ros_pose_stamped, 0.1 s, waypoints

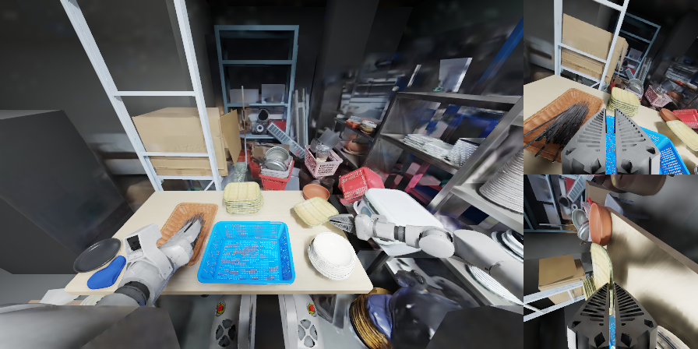R 375 -323 96, 62 64 -45, -42 -21 -88, 7. L 212 258 260, 92 0 -38, 14 -94 32, 18. Base. Camera -114 24 683, 84 0 -55, 0 -100 0
right_pose: {position: {x: 0.3748, y: -0.3234, z: 0.0961}, orientation: {x: -0.761, y: 0.382, z: -0.158, w: 0.499}}
right_gripper: {position: 0.0075}
left_pose: {position: {x: 0.2122, y: 0.2583, z: 0.2597}, orientation: {x: 0.819, y: 0.147, z: 0.546, w: 0.097}}
left_gripper: {position: 0.0182}
base: {forward: 0.0000, left: 0.0000, turn_left: 0.000}

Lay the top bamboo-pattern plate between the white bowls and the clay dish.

right_pose: {position: {x: 0.3721, y: -0.3219, z: 0.0692}, orientation: {x: -0.752, y: 0.396, z: -0.165, w: 0.500}}
right_gripper: {position: 0.0000}
left_pose: {position: {x: 0.2118, y: 0.2584, z: 0.2594}, orientation: {x: 0.819, y: 0.150, z: 0.545, w: 0.096}}
left_gripper: {position: 0.0179}
base: {forward: -0.0002, left: 0.0005, turn_left: 0.000}
